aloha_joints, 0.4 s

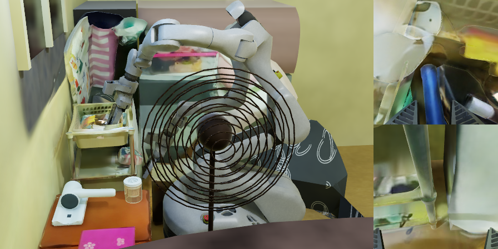R joints -67 1 0 -102 0 -55 0, 437 -218 -297, 51 2 -86, 0 -100 -2, 119. L joints -58 27 122 -109 -171 -16 59, 572 37 51, 41 2 -91, 31 -94 12, 36. Base. Camera 306 1912 742, -4 -94 -34, -100 4 0
[-1.007, 0.469, 2.125, -1.901, -2.978, -0.280, 1.036, 0.30, -1.169, 0.016, -0.004, -1.786, 0.005, -0.956, -0.003, 0.99, 0.000, 0.000, 0.000]

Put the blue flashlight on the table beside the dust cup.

[-0.996, 0.455, 2.130, -1.891, -2.964, -0.277, 1.037, 0.26, -1.169, 0.016, -0.004, -1.786, 0.005, -0.956, -0.003, 0.99, 0.000, 0.000, 0.000]
